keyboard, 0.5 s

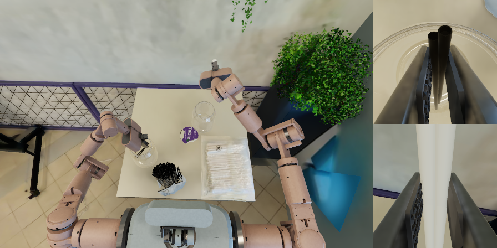R 149 764 747, 10 47 87, 97 -25 2, 17. L -226 1061 457, 36 93 -1, 9 -4 -100, 9. Camera 1239, 0 87 49, 100 0 0

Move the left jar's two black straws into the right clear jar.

R> x2 L> a10 r186 w39 i4 q5 l19 x4
